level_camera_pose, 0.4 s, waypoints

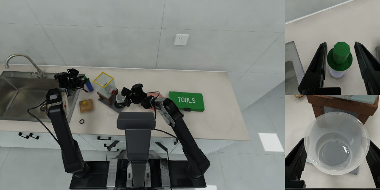R -139 885 512, -83 48 29, 34 0 94, 70. L -402 831 651, 42 42 80, 89 0 -46, 40. Camera 981, 1 85 52, 100 -1 0
R465721378417548529534500594070 L399708413542542580589500454040

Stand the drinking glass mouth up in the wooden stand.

R463723378417548528533501594029 L399708413542542580589500454041
